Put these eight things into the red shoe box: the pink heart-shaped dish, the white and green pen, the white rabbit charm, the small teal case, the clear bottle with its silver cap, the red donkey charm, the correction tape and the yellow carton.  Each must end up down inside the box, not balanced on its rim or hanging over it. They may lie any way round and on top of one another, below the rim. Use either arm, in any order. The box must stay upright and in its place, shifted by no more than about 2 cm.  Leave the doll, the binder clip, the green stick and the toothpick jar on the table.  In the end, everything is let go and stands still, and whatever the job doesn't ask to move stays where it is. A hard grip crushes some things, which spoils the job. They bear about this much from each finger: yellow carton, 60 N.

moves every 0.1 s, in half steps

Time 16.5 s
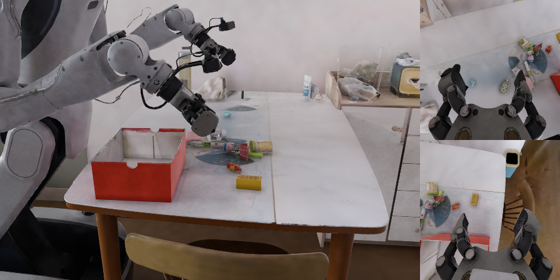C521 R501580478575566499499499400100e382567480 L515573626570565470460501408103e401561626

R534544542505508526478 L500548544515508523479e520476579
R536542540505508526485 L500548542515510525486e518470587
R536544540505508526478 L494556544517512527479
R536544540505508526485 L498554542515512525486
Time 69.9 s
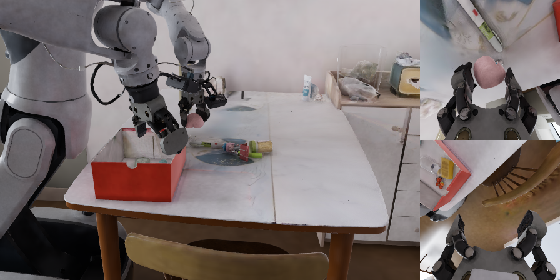C521 R471581448519597518569500427120e386500418 L482613583499600500425500433066e455512646

L491452482500502500490
L486446463498508498490
L478452455498512498490
L470460449500514500490
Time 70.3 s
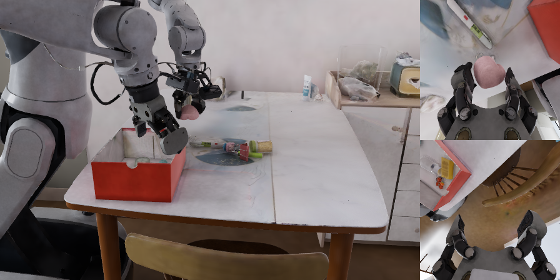C521 R471581448519597518569500427120e386500418 L478604576499600500422500437066e456509645

L471466445500514498490
L471470443498514498490
L469472444498514500490
L469476442500514500490
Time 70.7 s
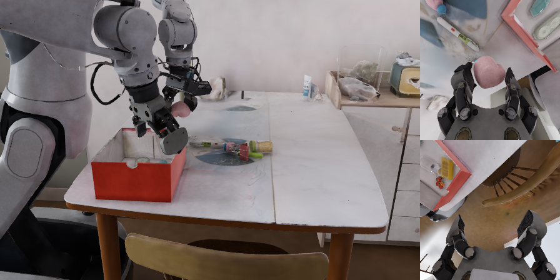C521 R471581448519597518569500427120e386500418 L471598565499600501417500445066e460508638

L467478440500514500490
L467480440498514500490
L467482442498514500490
L465486440500514500490e521484443
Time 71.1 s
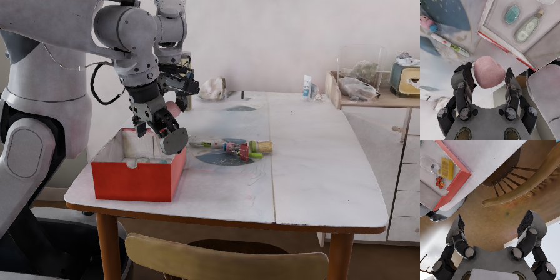C521 R471581448519597518569500427120e386500418 L464595554499600500412499453066e463508629

L465488440500514500490e519482439
L469492444500516498490
L467496444500514498490
L465502442500514498490
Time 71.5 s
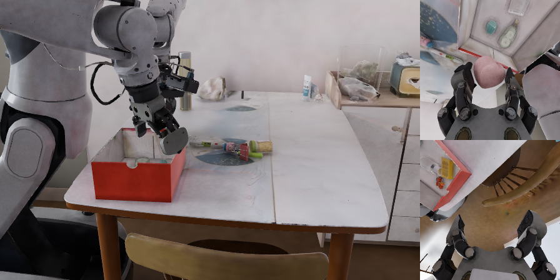C521 R471581448519597518569500427120e386500418 L457594542500600500407500462066e466507617

L467508442500514500490
L466522448500514500490e501500434
L468530450500514500490e497502436
L478544465502514500490
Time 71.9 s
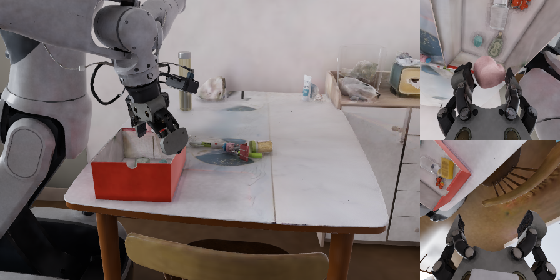C521 R471581448519597518569500427120e386500418 L451598531500600500404500472066e466508605

L481554471500512500490
L487556485502510500490
L490550492502510500490
L496540496500508500490
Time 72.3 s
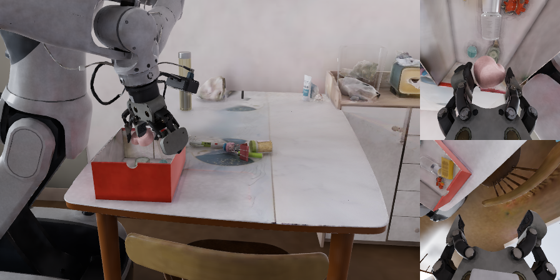C521 R471581448519597518569500427120e386500418 L448608528500600500402500479066e464513599

L496532498
L500530500
L498530500500504500490
L498528500
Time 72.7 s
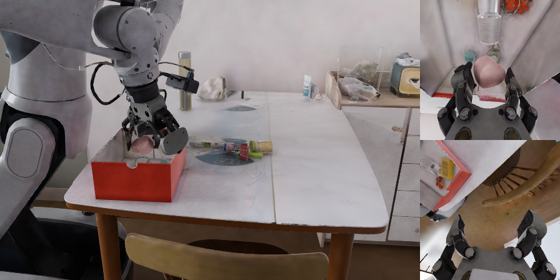C521 R471581448519597518569500427120e386500418 L448614527500600500402500481066e462516597

L498526500
L500518500
L500516500
L500516500
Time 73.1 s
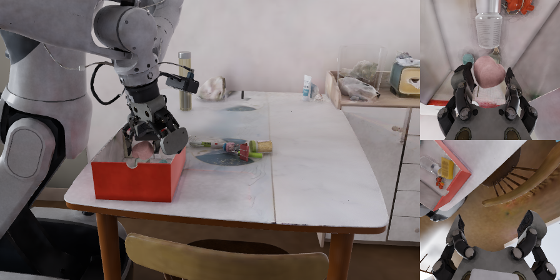C521 R471581448519597518569500427120e386500418 L448618527500600500402500482066e461518597

L498516502
L498512500
L500512498
L500512500
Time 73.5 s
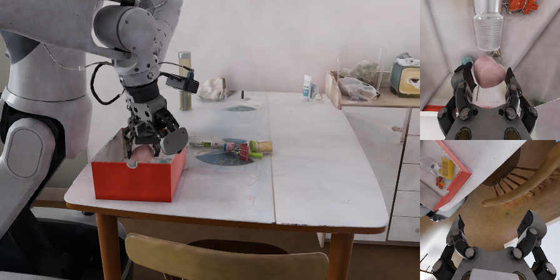C521 R471581448519597518569500427120e386500418 L448621527500600500402500482066e461520596

L500514500
L500510500
L500504500500500500514
L498500500500502500512
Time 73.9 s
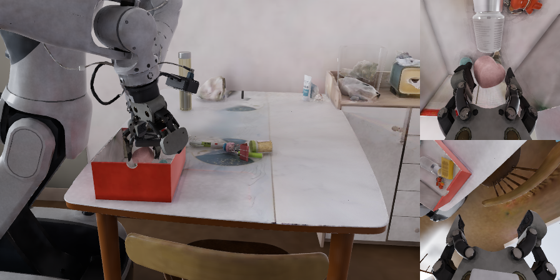C521 R471581448519597518569500427120e386500418 L448622527500600500402500482071e460520596

L500500500500502500510
hold
hold
hold
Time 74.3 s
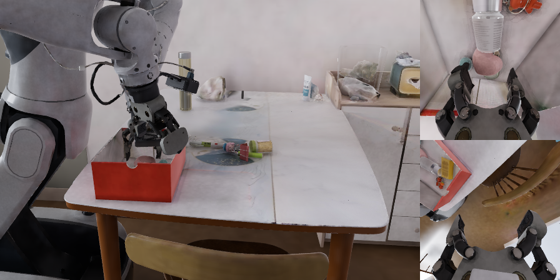C521 R471581448519597518569500427120e386500418 L448622528500600500402500482077e461520596

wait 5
L500468500500498500500
L500436500500496500500
L506408498500480500500
L508400502500468500500
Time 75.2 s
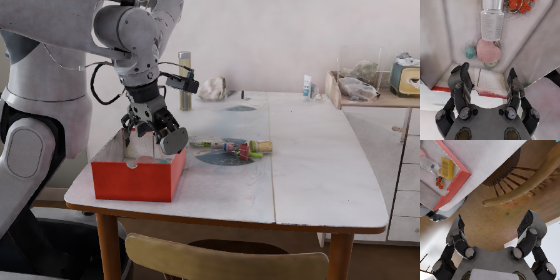C521 R471581448519597518569500427120e386500418 L449609528500600501404500472077e463514599

L519410513498464500500
L529422523498464500500
L540444536498466500500
L544462540498468500500
